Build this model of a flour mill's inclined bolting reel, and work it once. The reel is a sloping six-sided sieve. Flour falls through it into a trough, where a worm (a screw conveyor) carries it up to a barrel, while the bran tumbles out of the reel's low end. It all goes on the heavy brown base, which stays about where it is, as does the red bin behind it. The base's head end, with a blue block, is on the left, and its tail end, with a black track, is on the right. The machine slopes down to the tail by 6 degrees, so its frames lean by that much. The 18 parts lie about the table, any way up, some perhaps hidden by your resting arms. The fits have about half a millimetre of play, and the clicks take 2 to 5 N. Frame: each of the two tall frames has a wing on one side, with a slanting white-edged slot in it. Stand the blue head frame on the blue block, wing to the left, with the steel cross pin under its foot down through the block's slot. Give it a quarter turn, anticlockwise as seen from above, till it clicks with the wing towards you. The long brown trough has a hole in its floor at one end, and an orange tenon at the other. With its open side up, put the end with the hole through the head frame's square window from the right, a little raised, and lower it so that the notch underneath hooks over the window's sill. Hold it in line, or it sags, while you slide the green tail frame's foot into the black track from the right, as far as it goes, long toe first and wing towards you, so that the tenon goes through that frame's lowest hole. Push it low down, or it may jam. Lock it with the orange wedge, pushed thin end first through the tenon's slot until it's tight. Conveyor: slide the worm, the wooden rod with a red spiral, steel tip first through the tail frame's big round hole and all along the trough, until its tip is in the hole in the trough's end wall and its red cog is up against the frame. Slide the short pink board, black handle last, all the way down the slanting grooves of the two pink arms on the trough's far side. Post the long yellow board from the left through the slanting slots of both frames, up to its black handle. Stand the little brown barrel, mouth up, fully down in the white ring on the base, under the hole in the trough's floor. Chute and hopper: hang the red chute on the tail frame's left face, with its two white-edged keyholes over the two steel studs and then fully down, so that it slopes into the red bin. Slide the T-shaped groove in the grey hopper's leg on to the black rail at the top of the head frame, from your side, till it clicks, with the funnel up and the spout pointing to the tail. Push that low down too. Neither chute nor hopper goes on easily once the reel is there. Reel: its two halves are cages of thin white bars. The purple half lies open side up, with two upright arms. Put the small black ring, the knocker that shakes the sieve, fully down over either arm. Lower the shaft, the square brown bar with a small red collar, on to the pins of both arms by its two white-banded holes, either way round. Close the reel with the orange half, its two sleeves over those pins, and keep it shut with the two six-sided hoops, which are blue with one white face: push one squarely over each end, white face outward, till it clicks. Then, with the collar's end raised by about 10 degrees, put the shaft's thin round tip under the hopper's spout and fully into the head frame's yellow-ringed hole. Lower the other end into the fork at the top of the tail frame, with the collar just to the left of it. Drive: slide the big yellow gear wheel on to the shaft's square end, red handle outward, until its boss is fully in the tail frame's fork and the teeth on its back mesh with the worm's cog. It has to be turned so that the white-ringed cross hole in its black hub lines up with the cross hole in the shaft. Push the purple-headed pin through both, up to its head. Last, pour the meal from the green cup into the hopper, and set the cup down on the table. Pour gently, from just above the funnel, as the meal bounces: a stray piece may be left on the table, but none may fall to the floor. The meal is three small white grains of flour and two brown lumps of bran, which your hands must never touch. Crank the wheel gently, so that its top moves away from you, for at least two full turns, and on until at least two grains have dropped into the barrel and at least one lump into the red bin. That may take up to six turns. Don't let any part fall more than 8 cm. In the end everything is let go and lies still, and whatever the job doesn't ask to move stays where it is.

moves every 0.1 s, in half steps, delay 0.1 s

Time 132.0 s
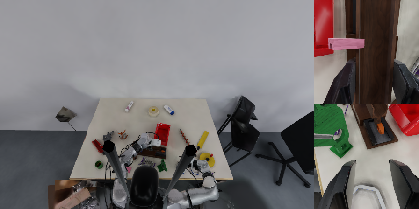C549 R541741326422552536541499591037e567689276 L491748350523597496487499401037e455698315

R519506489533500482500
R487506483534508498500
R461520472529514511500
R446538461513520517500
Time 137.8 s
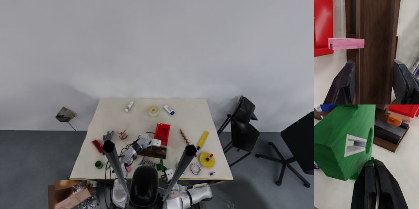C549 R513755318458534584590501544000e565709277 L491748350523597496487499401037e455698315

hold
hold
hold
R528486501500492492536
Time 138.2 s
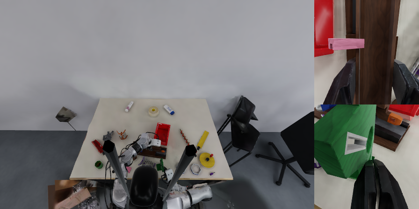C549 R513755318458535584590501544000e566707276 L491748350523597496487499401037e455698315

R554474503501482482536
R560470503499482482527
R546472500497476482508
R546472498495472480500
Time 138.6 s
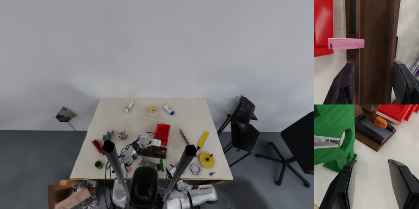C549 R522750319453539579583490554035e568696272 L491748350523597496487499401037e455698315

R548470498497470474500
R544476496495468474500
R538480498497466472500
R536478502499466474500
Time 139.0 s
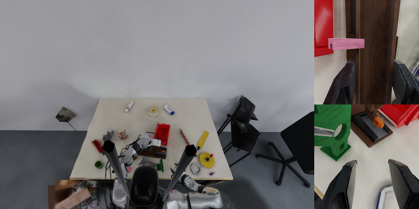C549 R530745318445549568568479570035e567685267 L491748350523597496487499401037e455698315

R532478502501466474500
R530478502503466474500
R526480503505466474500
R524482503505464474500
